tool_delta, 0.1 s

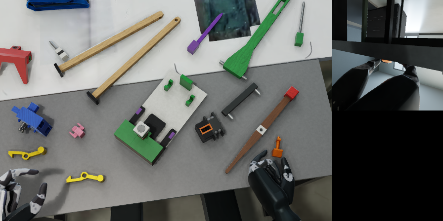R 241 1004 177, 41 29 86, -91 8 41, 34, tips 20 91 173, 21 143 190, 2 93 123, -16 98 125, -34 101 121. L -237 861 111, 83 7 56, -44 -54 72, 22, tips 12 93 168, 14 136 180, 20 94 118, 37 92 111, 53 94 119. Camera 1018, 0 96 27, 100 0 0

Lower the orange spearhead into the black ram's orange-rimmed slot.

R503500507501500500505t500501500i500500500r500500500 L500500500500500500505t500501500i500500500
